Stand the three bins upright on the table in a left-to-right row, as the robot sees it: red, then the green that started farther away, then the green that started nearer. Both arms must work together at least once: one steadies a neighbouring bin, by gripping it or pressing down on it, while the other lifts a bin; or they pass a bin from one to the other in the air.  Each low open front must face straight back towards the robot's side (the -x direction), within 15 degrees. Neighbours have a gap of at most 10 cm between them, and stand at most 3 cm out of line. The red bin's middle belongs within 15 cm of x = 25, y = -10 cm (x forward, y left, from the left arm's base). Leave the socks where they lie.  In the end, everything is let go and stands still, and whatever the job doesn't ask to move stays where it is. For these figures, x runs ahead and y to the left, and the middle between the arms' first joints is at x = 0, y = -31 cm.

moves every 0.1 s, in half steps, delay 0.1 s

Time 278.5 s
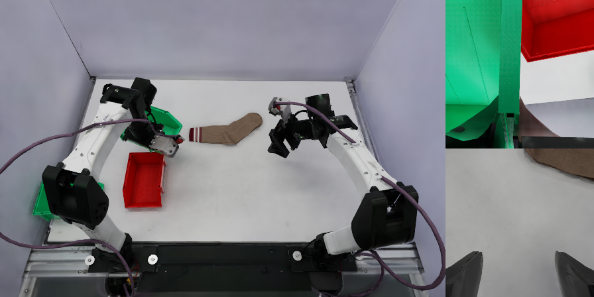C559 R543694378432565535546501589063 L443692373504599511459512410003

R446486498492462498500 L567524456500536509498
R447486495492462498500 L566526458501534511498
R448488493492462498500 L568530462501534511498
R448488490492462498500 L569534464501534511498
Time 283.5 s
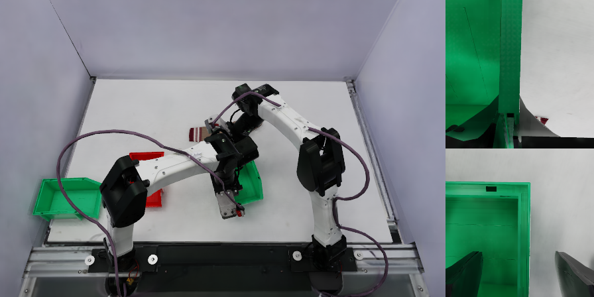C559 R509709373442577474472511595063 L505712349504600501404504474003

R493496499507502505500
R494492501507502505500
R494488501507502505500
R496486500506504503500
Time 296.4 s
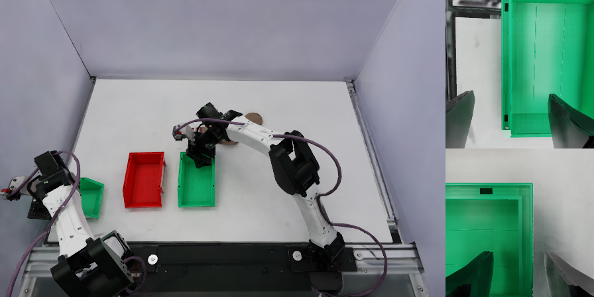C559 R481728377437577492498509600047 L382711325436577500495496600062

R495496507505500504514 L480566509
R494496506505500504507 L480550513505506504500
R494496506 L482524517506506506500
R496496505 L486510512504504507500
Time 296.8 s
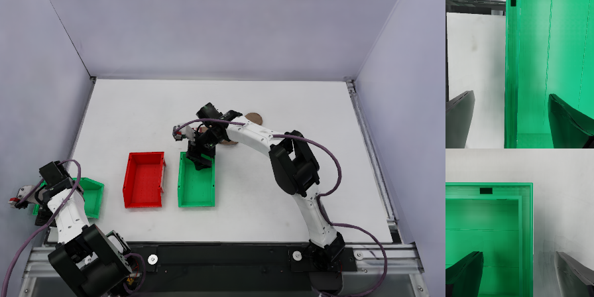C559 R480728377436577492498508600062 L381723324438578499494497600062

R501470506 L489502509
R507444505 L493504504
R520418503 L497506499498504501460
R530390504 L500508496497504499460
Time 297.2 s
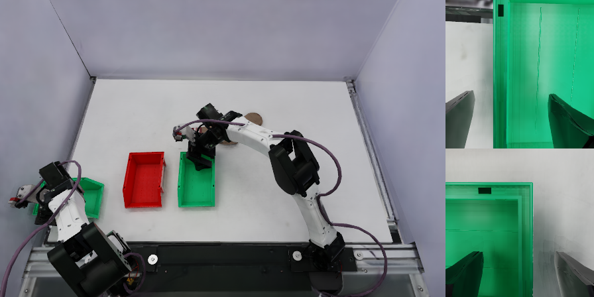C559 R481728377437577492498509600062 L379723326436577501495494600056

R532372505505500504500 L500506496497504499460
R553374505506500506500 L500504496497504499477
R574392497503500505500 L501504497496504500482
R587416488 L501504497496504500495
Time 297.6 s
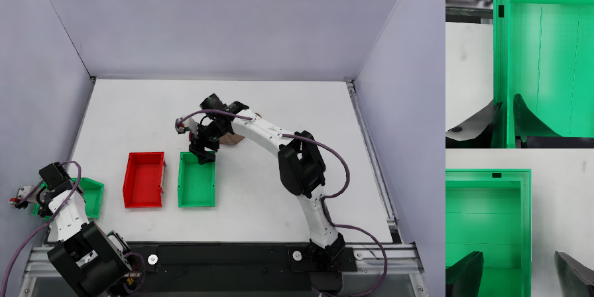C559 R485716378436577494498506600062 L379724326436577501495494600004

R596440478 L501504497
R596458471494496501500 L501504497
R593466469492494502500 L501504497
R593466469495494503500 L501504497
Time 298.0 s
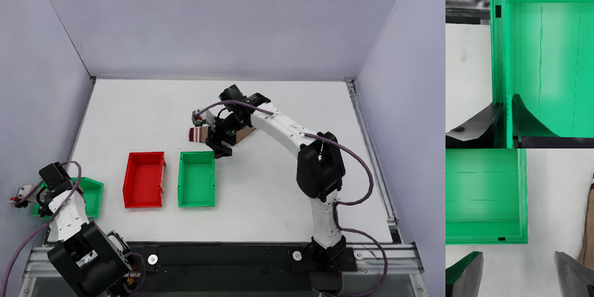C559 R499709378437577496500505600062 L379724326436577502496495600003

R593466470496492505500 L501504497
R593468469496492505500 L501504497
R592470467497492506500 L507488496
R591474465495492507500 L512472498
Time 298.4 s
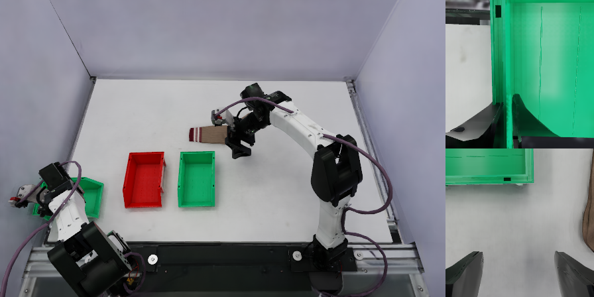C559 R514706377437578496500505600062 L379724326436577502497495600003

R590476463494492506500 L518458495
R588476464494494506500 L518446495
R587478463494494506500 L513436499
R587480458494492506500 L508432502505494504498
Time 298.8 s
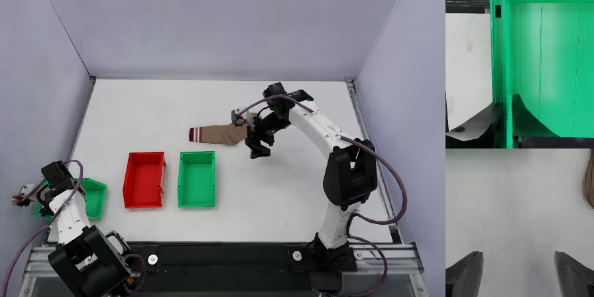C559 R528705376437578496500505600062 L382722325438578500499499600003

R587480458495492507500 L502444503507492505498
R587480458495492507500 L497456502507492505498
R583482456493492508500 L494466501507492505498
R581482457493492508500 L491466505507494508498
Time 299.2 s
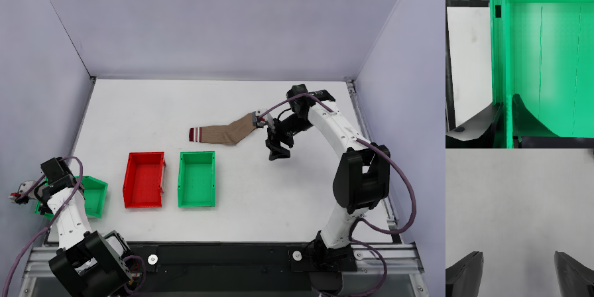C559 R543704375437578497500504600062 L384718325439579500499500600003

R576482455493494508500 L491466508509494509498
R566482454491494509500 L490464510509494509498
R548482455491494509500 L489468509509494509498
R536482457491494509500 L492478507506496506498
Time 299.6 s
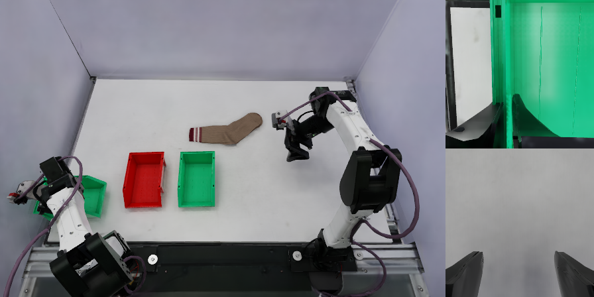C559 R557704374437578497500503600062 L383716325438578500497498600003

R526482460493494508500 L497492502
R522482462493496508500
R517482465493496508500
R515482466491498509500
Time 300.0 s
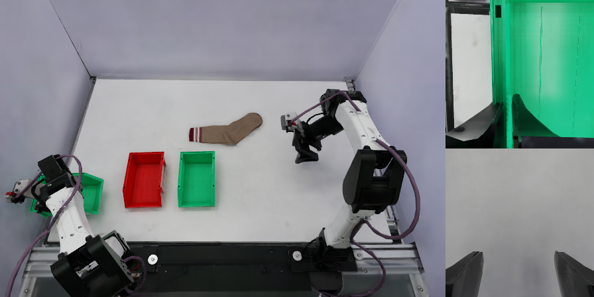C559 R563704372437578497498503600062 L382714325436577500496496600003

R512482468491498508500
R512482468491500508500
R511484471491500508500
R508484473492500507500
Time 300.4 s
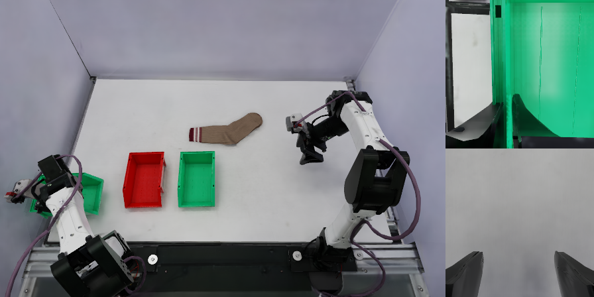C559 R566704371437577496497503600062 L382714325436577500496496600003

R503484473492500507500
R497484474492500507500
R495484475491500508500
R495484475491502508500
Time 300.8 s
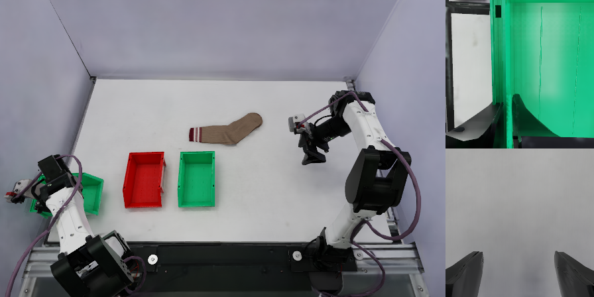C559 R567704371437577496497502600062 L382714325436577500496496600003

R495484475491502508500
R495484480492502507500
R491486484494502506500
R492488491
